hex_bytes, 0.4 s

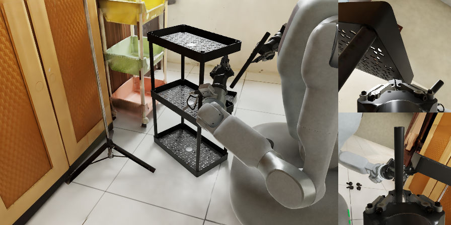R 327 427 1079, -74 16 -65, -65 -40 65, 18. L 220 386 1046, 29 -45 84, 75 -44 -50, 0. Camera 952, -1 53 85, 100 2 0

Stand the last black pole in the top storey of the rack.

6F27A987E87D84A8D7FFF80780B800800800800FFF
